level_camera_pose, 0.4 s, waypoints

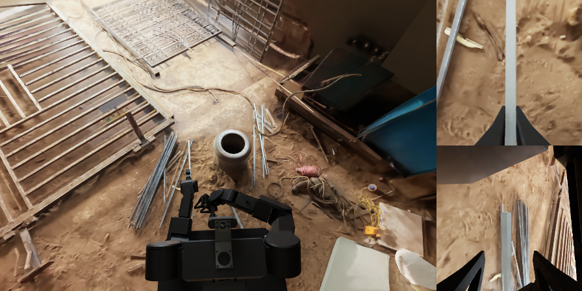R -102 1321 416, -80 54 -26, -59 -79 18, 49. L -164 1399 563, -2 97 24, 99 -1 12, 10. Camera 1559, 0 85 53, 100 0 0
R475830354420554474441421518049 L459850391498597524599499512010

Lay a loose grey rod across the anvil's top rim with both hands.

R465838349421555472440422519040 L459850391498597524599499512000
